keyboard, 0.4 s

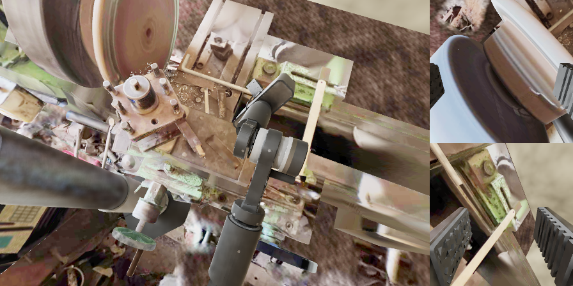R 147 515 309, 36 63 69, 60 -72 35, 46. L -216 284 667, 2 100 2, 44 1 -90, 80. Camera 771, 0 95 31, 100 0 0

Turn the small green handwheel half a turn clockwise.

R> d10 r37 s68 i8 q13 l33 x1
